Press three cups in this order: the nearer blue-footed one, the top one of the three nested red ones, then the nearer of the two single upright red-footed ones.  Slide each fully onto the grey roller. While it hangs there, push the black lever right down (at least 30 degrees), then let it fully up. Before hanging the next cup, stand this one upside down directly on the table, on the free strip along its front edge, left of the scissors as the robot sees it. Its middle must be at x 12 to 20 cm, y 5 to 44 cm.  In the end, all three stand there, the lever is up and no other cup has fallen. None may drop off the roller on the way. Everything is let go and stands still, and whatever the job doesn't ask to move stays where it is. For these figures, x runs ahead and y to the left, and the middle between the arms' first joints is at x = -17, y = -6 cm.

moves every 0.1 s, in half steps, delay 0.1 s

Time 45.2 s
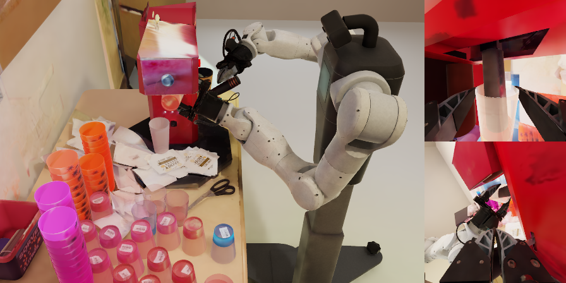C537 R505671553445524420428535560000e617666596 L466662530410463521462593501071e571698454

L501500506
L502500508
L502500510498500498490
Re502500500 L504500507e493500497
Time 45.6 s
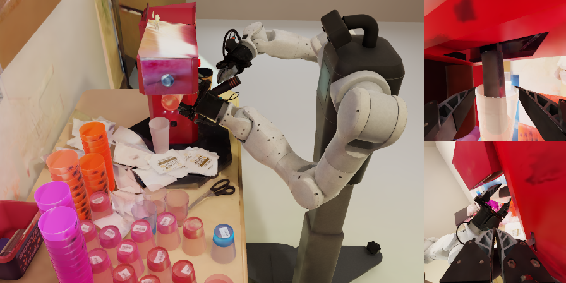C537 R505671553445524420428535560000e617666596 L466662531409464521463593501071e571698455

L504498507
L502500508496502503490
L500502510
L500502510e506500509
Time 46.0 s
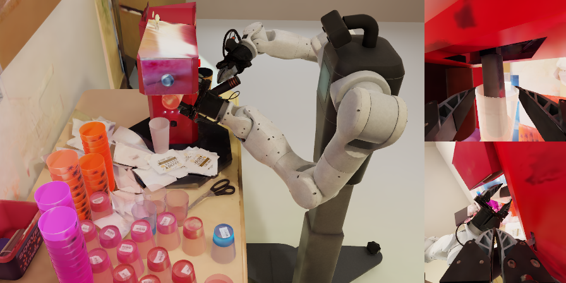C537 R505671553445524420428535560000e617666596 L466662532409464522463593500071e570697455

L502500512496500501490e506500511
L501502506
L499504506
L500506508498500498490
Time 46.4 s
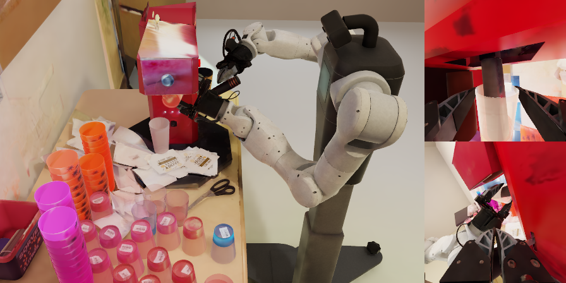C537 R505671553445524420428535560000e617666596 L467662534410464523462593498071e570697456

L500504508
L500502508496500501490
L500502510
L500502510496500501490
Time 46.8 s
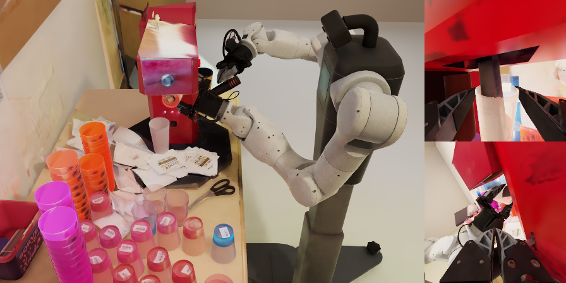C537 R505671553445524420428535560000e617666596 L466663535409465523463593496071e570697457

L502500508
L501500506
L503500505
L503500505
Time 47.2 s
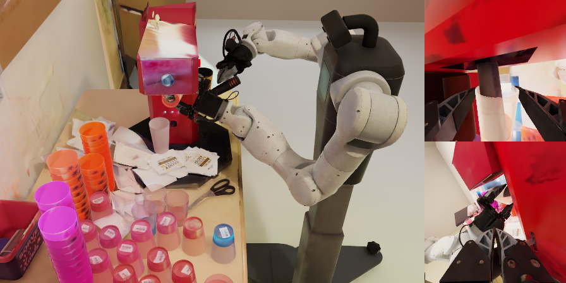C537 R505671553445524420428535560000e617666596 L466664535409465523463593495071e570697457

L503500505
L503500505
L503500505
L503500505
L503500505
L503500505500502500514
L503500504500502500509
L500500502500502500506
L497500496
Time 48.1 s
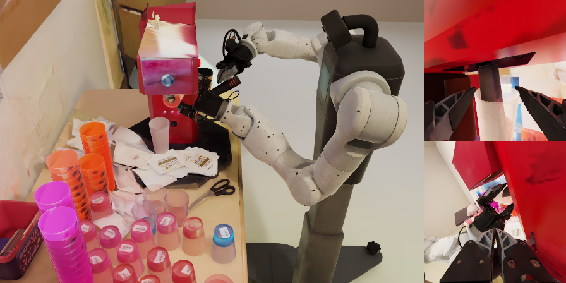C537 R505671553445524420428535560000e617666596 L467664537410465525463593495078e570697457

L497498496
L497498496
L507506496
L520512496498504500500
L526518499498506498500
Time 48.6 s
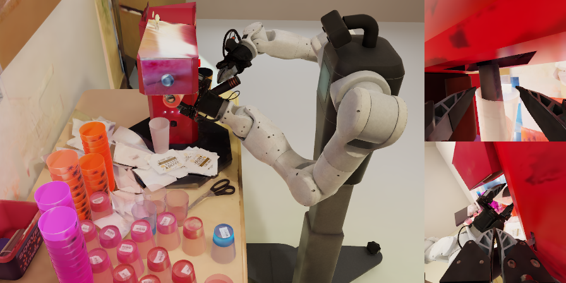C537 R505671553445524420428535560000e617666596 L467664536410465525462593495079e570697457

L529518500498506498500
L529518502498506500500
L523516502
L515508491498506498500
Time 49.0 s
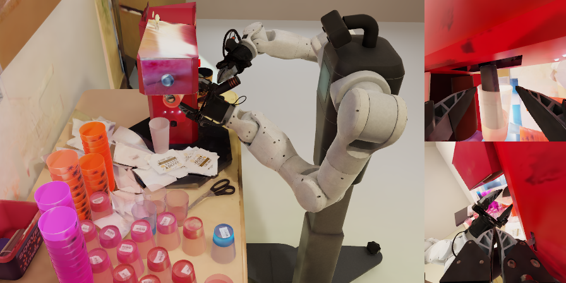C537 R505671553445524420428535560000e617666596 L472667536411465528462592495079e573699452

L512502479498506498500
L509502472498504498500
L507502472498504498500
L505502473498504500500
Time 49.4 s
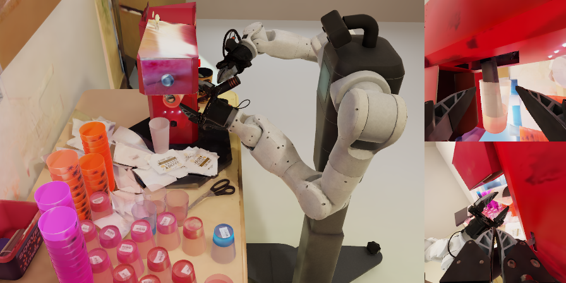C537 R505671553445524420428535560000e617666596 L475667532412466533462593495079e575700447

L505502474498504500500
L506502478
L504502481500504498500e515502483
L505502483
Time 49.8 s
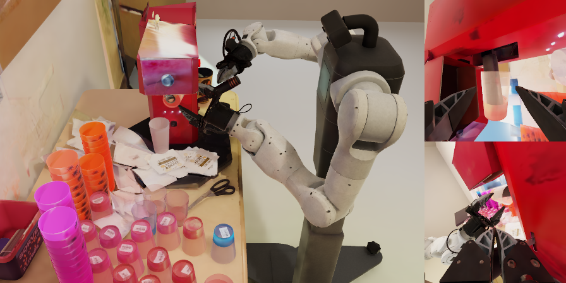C537 R505671553445524420428535560000e617666596 L476667527413466535462592495079e576701441

L502502479
L503502485498502500500
L504502487
L504502487
